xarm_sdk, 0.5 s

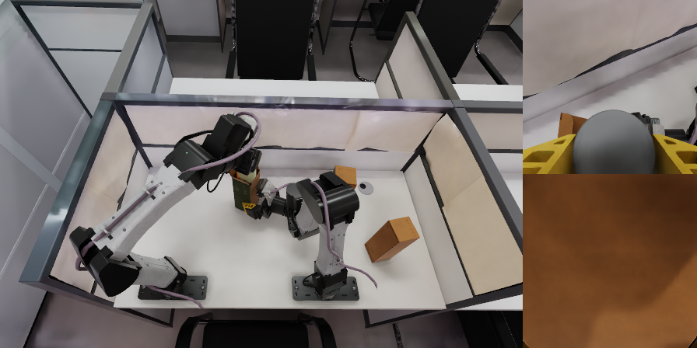R 288 4 67, 41 89 -21, 91 -42 0, 66. L 290 17 319, 67 -30 -68, -41 -91 0, 46. Camera -172 -13 931, 54 -2 -84, 0 -100 3
right.set_servo_cartesian([288.4, 4.2, 67.5, -179.3, -78.0, 64.2])
right.set_gripper_position(594)
left.set_servo_cartesian([290.2, 16.7, 318.7, -180.0, -47.0, -24.5])
left.set_gripper_position(415)

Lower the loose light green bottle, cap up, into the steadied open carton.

right.set_servo_cartesian([289.1, 3.4, 64.6, -177.1, -77.1, 61.8])
right.set_gripper_position(566)
left.set_servo_cartesian([287.8, 18.7, 244.6, -179.5, -45.0, -24.4])
left.set_gripper_position(314)
